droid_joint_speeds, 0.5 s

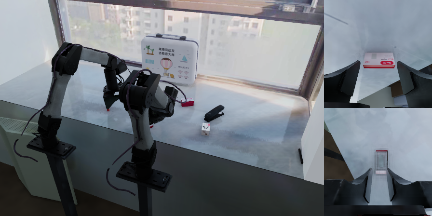R joints 0 81 31 0 -49 -41, 290 -121 53, 42 75 -52, 86 -51 -2, 32. L joints -14 121 92 -59 3 47, 377 156 36, 3 -6 -100, -88 -48 1, 85. Camera -645 -562 794, 78 31 -55, 37 -93 0

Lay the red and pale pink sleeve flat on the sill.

[0.00, 0.00, 0.00, 0.01, 0.00, 0.00, 0.26, 0.00, 0.00, -0.01, 0.00, 0.00, 0.00, 0.15]
